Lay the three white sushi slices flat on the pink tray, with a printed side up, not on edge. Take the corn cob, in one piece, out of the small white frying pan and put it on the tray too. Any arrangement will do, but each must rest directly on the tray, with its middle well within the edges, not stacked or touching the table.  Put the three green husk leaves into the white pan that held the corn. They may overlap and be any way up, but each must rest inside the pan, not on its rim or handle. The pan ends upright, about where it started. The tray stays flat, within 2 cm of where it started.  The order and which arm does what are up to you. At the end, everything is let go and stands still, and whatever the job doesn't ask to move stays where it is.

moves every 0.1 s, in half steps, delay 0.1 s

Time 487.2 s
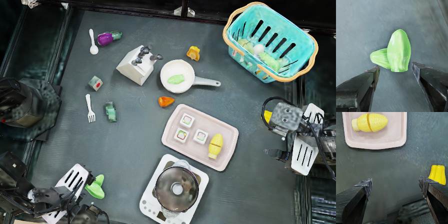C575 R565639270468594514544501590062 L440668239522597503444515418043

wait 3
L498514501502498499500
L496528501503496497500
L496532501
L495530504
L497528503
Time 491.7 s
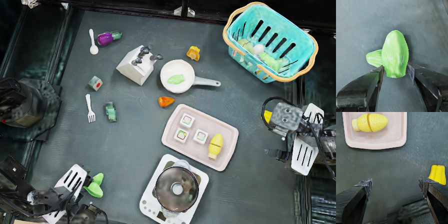C575 R565639270468594514544501590062 L439670239523597505446517418031

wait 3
L505482503
L509466511500496500500
L531462536499478498500
L550466560499464496500
L570470587499442493500
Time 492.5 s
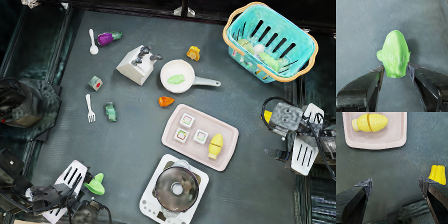C575 R565639270468594514544501590062 L444664244524597506456517412031

L582470604501430492500
L591468614499426490500
L595470619499426490500
L596468620501426492500
L596472620501428492500
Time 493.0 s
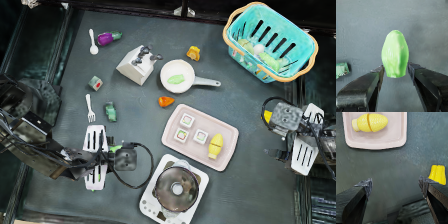C575 R565639270468594514544501590062 L464656268524595518513516402031

L595474619502428493500
L593478620500428494500
L595478622500428494500
L593478620500430494500
L595478619500428494500
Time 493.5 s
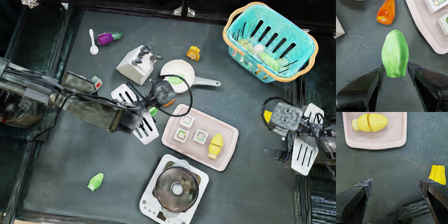C575 R565639270468594514544501590062 L485649295516594529565512425031

L594482617500426494500
L584502607499424493500
L575522596499422493500
L557560572499422493500
L543584553499424493500
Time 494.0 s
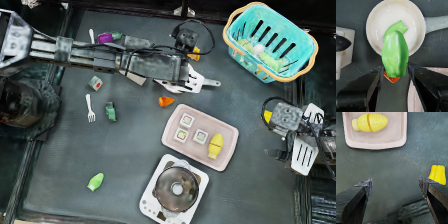C575 R565639270468594514544501590062 L504653319501594534599505484031

L525590529500442494500
L512584514500458497500
L504564505502478499500
L503548500502492499500
L503526500
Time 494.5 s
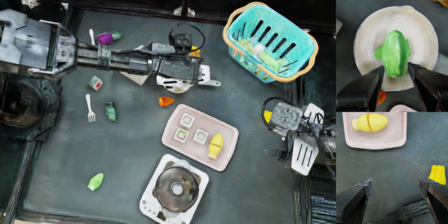C575 R565639270468594514544501590062 L507667322495594533600502510031

L496516501
L493510501
L491510502
L491508502
L493508501
L493508501
L494506500
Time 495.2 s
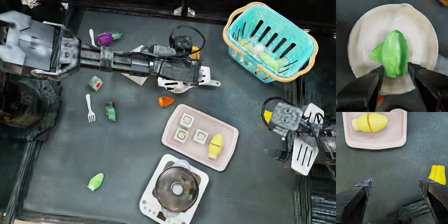C575 R565639270468594514544501590062 L507668322495594533600502509031

L496504501
hold
hold
hold
hold
L500498500500500500514
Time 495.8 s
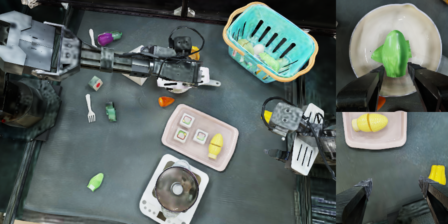C575 R565639270468594514544501590062 L507669322494594533600503509033

L500500497500502500509
hold
hold
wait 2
L500476500
L502454499
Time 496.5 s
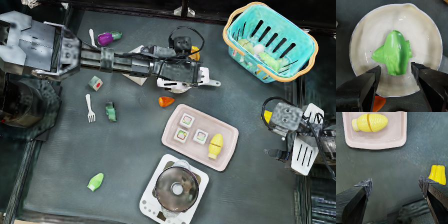C575 R565639270468594514544501590062 L506669322494594533600503509040

L486428478497510500512
L476404454493518495512
L448422415492530494507
L425454385490540498500
L413484369492540499500
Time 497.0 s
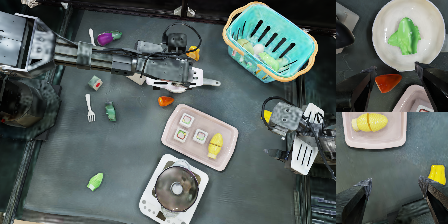C575 R565639270468594514544501590062 L497657311497595531600505493051

L408496366492538499500
L406504370492534499500
L407506374492532499500
L404508374492532499500
L403510373490532501500
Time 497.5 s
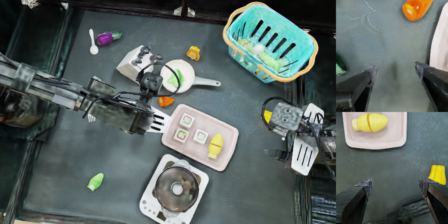C575 R565639270468594514544501590062 L477658283504597525594505465051

L403510373490532501500
L401512374491532502500
L403514375491532502500
L403518375491534502500
L414522392491532502500
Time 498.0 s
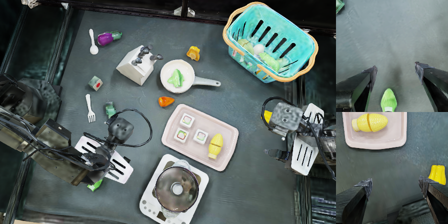C575 R565639270468594514544501590062 L456661255509598518581503442051

L424528407494528502500
L450530440496516501500
L468538467497508503500
L484530487
L490520498
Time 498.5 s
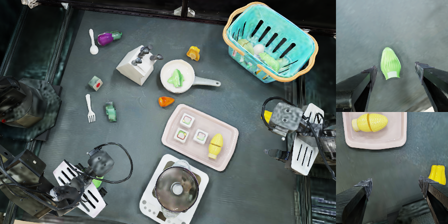C575 R565639270468594514544501590062 L446666242512599512572500431051

L494512500
L494512500
L494510500
L496506501
L497504500
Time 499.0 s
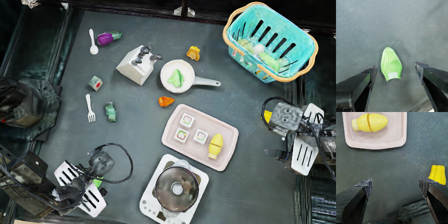C575 R565639270468594514544501590062 L446667242511599512572501431051

hold
hold
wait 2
L495512507501486502500
L493524517500474500500
L496530514500480500500
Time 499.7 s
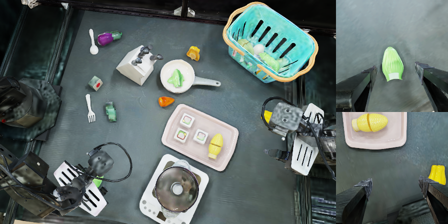C575 R565639270468594514544501590062 L444670243509599514578501438051

L499530508500492500500
L502526506
L505522506
L505514506
L504510507
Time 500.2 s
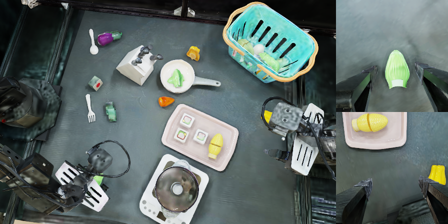C575 R565639270468594514544501590062 L444673243509599513579501439051

L504508507
L502510509
L502510509503498500495
L502510509503498500495
L501508510503498500494
L501508510503498503494
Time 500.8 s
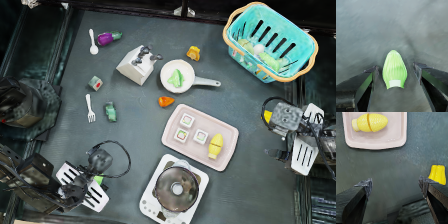C575 R565639270468594514544501590062 L445673242510599512580499440045

L499508511503498503494
L498508513503498503494
L498510513503498503494
L498508513503498503494
L498506510503500503494
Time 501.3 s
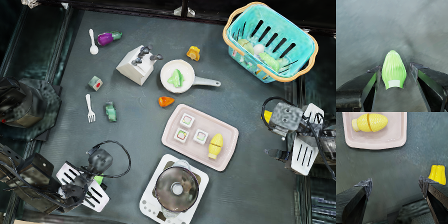C575 R565639270468594514544501590062 L445673242510599512580499440036

L499506508503498503494
L499508511503498503494
L498508510504500502494
L498506510504500502494
L498508510503500503495
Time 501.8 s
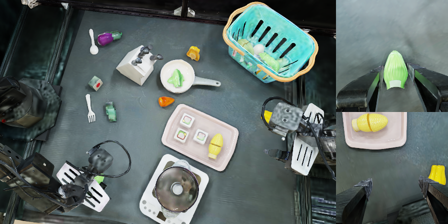C575 R565639270468594514544501590062 L445673242510599512580499440030

L497506508503500503495
L498490510503500503507
L498474510
L499452508
L504430502
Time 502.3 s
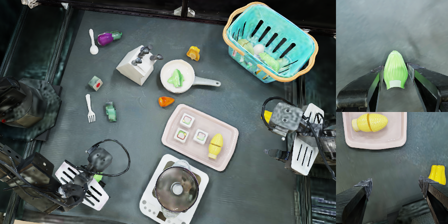C575 R565639270468594514544501590062 L443672245507599516580504440030

L512428492
L515438490495500494500
L515458490495500494500
L512472490495502494500
L514478488495502494500
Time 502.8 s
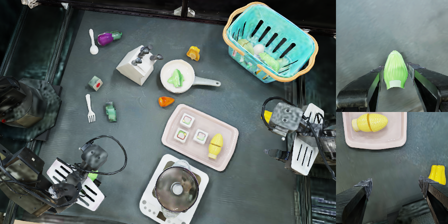C575 R565639270468594514544501590062 L443664245507598516580504441030

L514480488496502495500
L514480488496502495500
L514480488493502495500
L511484491495502497500
L507492496
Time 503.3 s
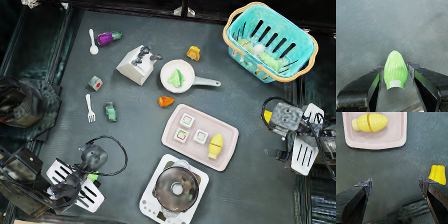C575 R565639270468594514544501590062 L444662244508599515580502440030

L504496499
hold
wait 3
L512492514500504500500
L523484530500508500500
L545470559498516501500
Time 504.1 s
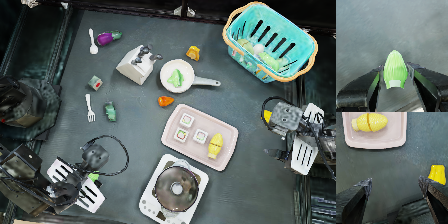C575 R565639270468594514544501590062 L446660246509599513578501437030

L558462579498520504500
L572452599497524505500
L582446607497528505500
L584442610497528505500
L583440611495528507500
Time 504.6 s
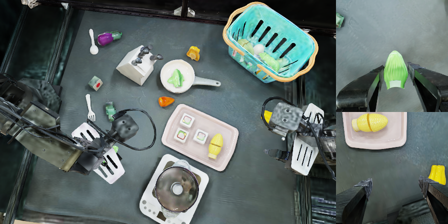C575 R565639270468594514544501590062 L464648270507599509559503419030

L584440610494528505500
L586442611495528507500
L586446608495528507500
L584450607495530507500
L586448608495530507500
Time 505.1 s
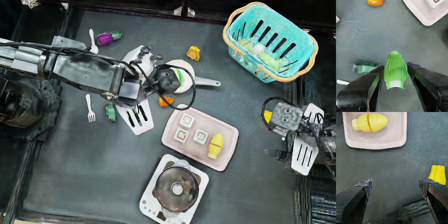C575 R565639270468594514544501590062 L481636293506600504539502408030

L586448608495530507500
L587452610497530508500
L587454610495532507500
L583496605495532507500
L579538601497530505500
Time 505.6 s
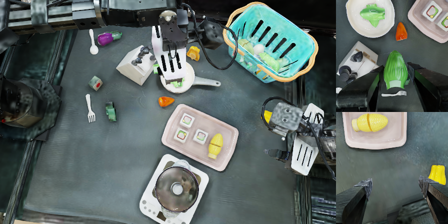C575 R565639270468594514544501590062 L501627320501600500510500400030

L555596563495518504500
L530628532498506501500
L517640507
L505652493
L498628491
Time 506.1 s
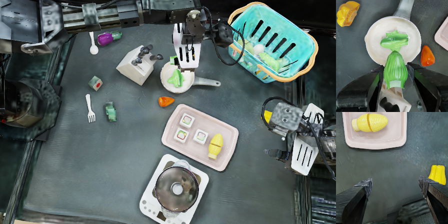C575 R565639270468594514544501590062 L507653328501600500506500400030

L496604490
L496572490
L495558491
L496536493
L495522491
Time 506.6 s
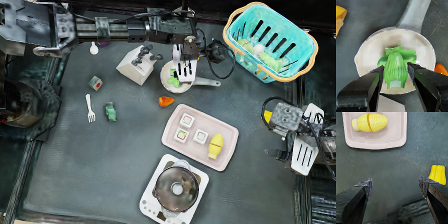C575 R565639270468594514544501590062 L507665328501600500505500400030

L495512491
L493512492
L495510491
L495512491
L496506493
L498504494
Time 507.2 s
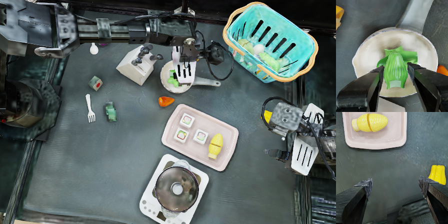C575 R565639270468594514544501590062 L507666328500600500505500400030

L499502496
L499502496
L500502497
hold
hold
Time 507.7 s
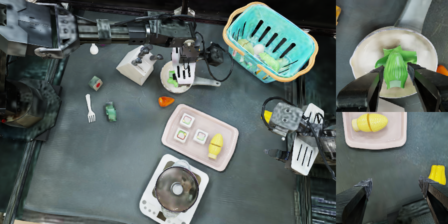C575 R565639270468594514544501590062 L507667327500600500505500400030

hold
hold
L500500500500500500519
L502498499499500498519
L502498499499500498512
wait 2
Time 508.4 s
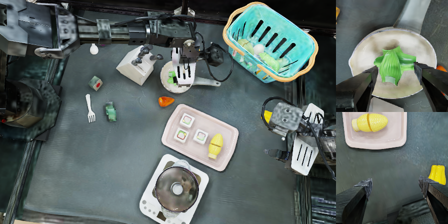C575 R565639270468594514544501590062 L507667327500600499505499400048

hold
hold
L500478500
L501456502
L503416503500500494514
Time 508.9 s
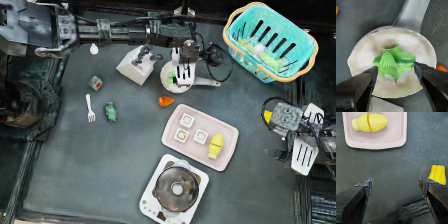C575 R565639270468594514544501590062 L505666327498600499505499400048

L510374502502500487514
L503344497503500482508
L492330494503500479500
L462340475502500477500
L439352457502500475500
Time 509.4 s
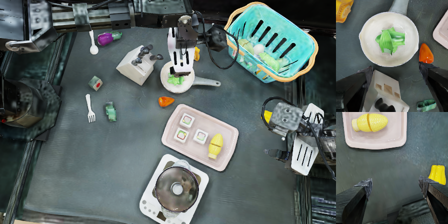C575 R565639270468594514544501590062 L503639325507600500505499400062

L406386441502500477500
L390418431501500480500
L379442428501500483500
L375454426500498484500
L376474427501498483500
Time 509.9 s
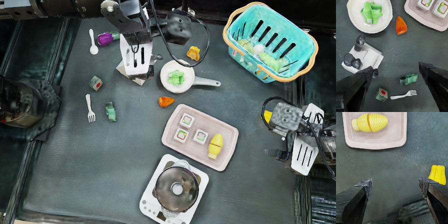C575 R565639270468594514544501590062 L479620310522598500505499400062

L376490427503500482500
L403528443503500485500
L429560461502500487500
L464568483502500493500
L486558493
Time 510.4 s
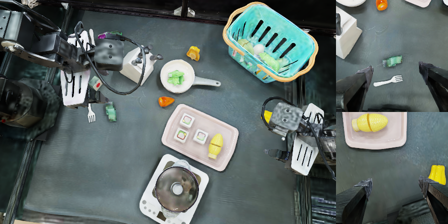C575 R565639270468594514544501590062 L459625298534594501504499400062

L500536500
L501518502
L503510500
L504508502
L504510502
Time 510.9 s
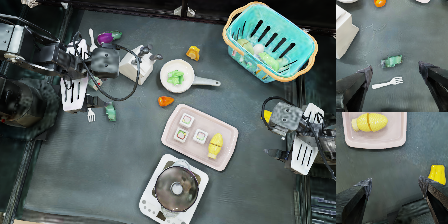C575 R565639270468594514544501590062 L458627298535594501504500400062

L503510503
L501508502
L501506502
L501504502
hold
hold
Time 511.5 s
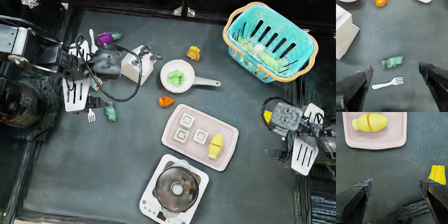C575 R565639270468594514544501590062 L459629298533594501505500400062

hold
hold
hold
hold
hold
